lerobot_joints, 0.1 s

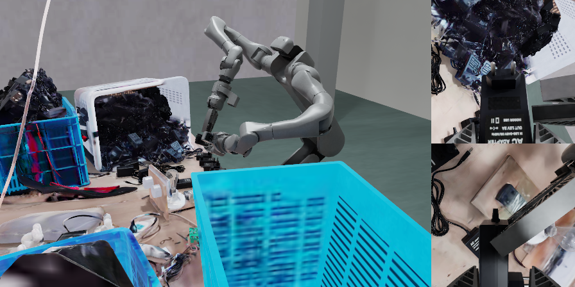R joints 81 -35 -116 -151 42 -55 24, 417 24 267, 46 27 -84, 54 67 51, 47. L joints 15 74 48 -102 -98 51 -46, 416 64 223, 2 -96 -28, -47 -26 84, 51. Camera 976 1688 843, -32 -88 -34, -94 34 0
{"right_j1.pos": 81.0, "right_j2.pos": -35.1, "right_j3.pos": -116.3, "right_j4.pos": -150.8, "right_j5.pos": 41.6, "right_j6.pos": -55.1, "right_j7.pos": 24.1, "right_grip.pos": 39, "left_j1.pos": 15.1, "left_j2.pos": 74.1, "left_j3.pos": 47.5, "left_j4.pos": -101.6, "left_j5.pos": -97.6, "left_j6.pos": 51.1, "left_j7.pos": -45.9, "left_grip.pos": 42}

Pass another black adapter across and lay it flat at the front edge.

{"right_j1.pos": 80.2, "right_j2.pos": -37.4, "right_j3.pos": -113.2, "right_j4.pos": -150.7, "right_j5.pos": 47.6, "right_j6.pos": -58.6, "right_j7.pos": 23.3, "right_grip.pos": 46, "left_j1.pos": 15.3, "left_j2.pos": 75.7, "left_j3.pos": 47.4, "left_j4.pos": -102.9, "left_j5.pos": -91.3, "left_j6.pos": 48.9, "left_j7.pos": -50.0, "left_grip.pos": 8}
